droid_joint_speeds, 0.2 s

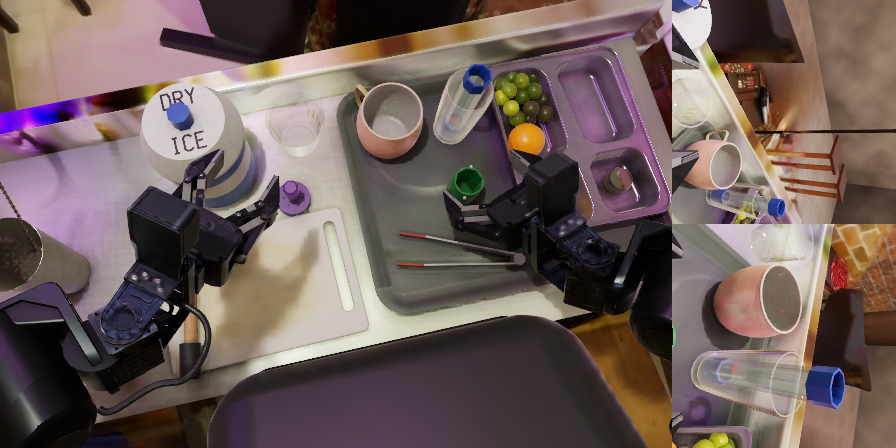R joints 29 -70 23 -132 -52 4 -30, 343 -217 103, 81 29 -51, 34 -94 0, 102. L joints 4 60 -24 -153 59 35 29, 351 76 252, 75 -55 -37, -61 -79 -5, 60. Camera 152 15 821, 22 -4 -98, -20 -98 0

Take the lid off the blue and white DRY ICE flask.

[0.00, 0.00, 0.00, 0.00, 0.00, 0.00, 0.00, 0.05, 0.05, -0.09, 0.03, 0.04, -0.03, -0.04, 0.12, 0.43]
